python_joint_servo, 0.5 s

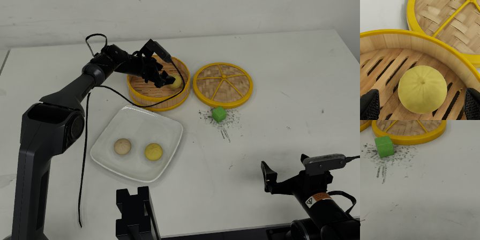R joints 2 1 1 1 26 -2, 167 -286 120, 91 8 -41, 9 -100 0, 100. L joints -21 137 -117 -48 44 67, 534 -13 97, 36 -67 -65, -88 -48 1, 67. Camera -114 4 721, 59 -6 -81, -10 -99 0
right.servo_j([0.042, 0.011, 0.014, 0.024, 0.461, -0.033])
right.gripper.move(0.100)
left.servo_j([-0.372, 2.397, -2.051, -0.829, 0.764, 1.175])
left.gripper.move(0.067)

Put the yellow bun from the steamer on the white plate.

left.servo_j([-0.380, 2.432, -2.135, -0.818, 0.801, 1.147])
left.gripper.move(0.068)
